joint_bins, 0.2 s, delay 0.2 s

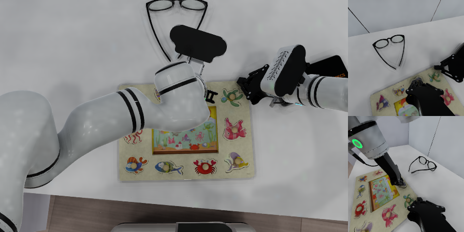R joints 31 105 -105 -46 -96 -48 102, 422 -118 21, 33 57 -75, 87 -50 0, 0. L joints -74 -120 141 46 130 56 -230, 398 -18 32, 29 -11 -95, -34 -94 0, 12. Camera 151 2 852, 23 4 -97, 1 -100 -4

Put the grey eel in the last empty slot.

128 128 128 128 128 128 128 0 135 128 133 137 143 127 115 0
